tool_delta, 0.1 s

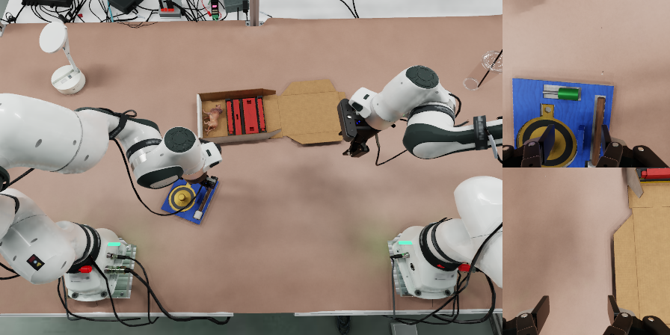R 296 899 412, -25 97 -2, -8 1 100, 70. L -189 971 295, -4 100 -2, 95 3 -30, 57. Camera 1037, -1 94 34, 100 1 0

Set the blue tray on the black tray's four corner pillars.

R500500500500500500501 L482502487497504505499
